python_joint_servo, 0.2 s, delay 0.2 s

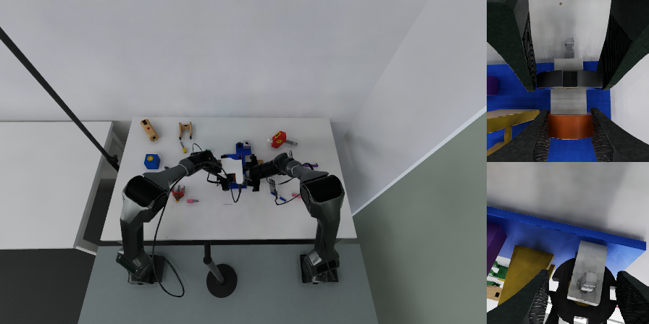R joints 19 116 -62 65 41 47, 345 -46 44, 13 66 -74, -97 -7 -23, 54. L joints -33 114 -74 -36 37 81, 342 -4 46, 14 -44 -89, -99 -8 -12, 34. Camera -120 -36 980, 50 -1 -87, 0 -100 1
right.servo_j([0.324, 2.016, -1.075, 1.128, 0.718, 0.818])
right.gripper.move(0.054)
left.servo_j([-0.574, 1.996, -1.296, -0.626, 0.649, 1.420])
left.gripper.move(0.034)

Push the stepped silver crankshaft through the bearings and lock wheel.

right.servo_j([0.327, 2.016, -1.074, 1.130, 0.715, 0.818])
right.gripper.move(0.066)
left.servo_j([-0.576, 1.993, -1.294, -0.631, 0.649, 1.422])
left.gripper.move(0.030)
